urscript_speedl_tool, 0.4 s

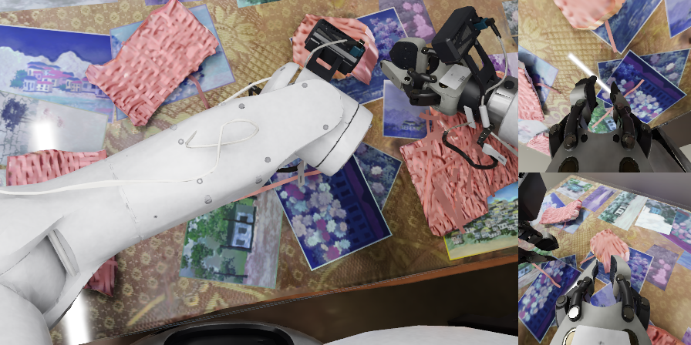R 328 782 345, -73 44 51, 62 12 78, 21. L 200 816 258, 16 95 28, 85 1 -52, 21. Camera 865, 18 96 22, 98 -18 0

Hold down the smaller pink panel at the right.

speedl(in_tool([0.023, -0.009, 0.103, 0.32, -0.04, -0.06]), a=5) # right
rq_move(208) # right
speedl(in_tool([0.073, 0.017, 0.046, 0.14, 0.00, -0.39]), a=5) # left
rq_move(209) # left
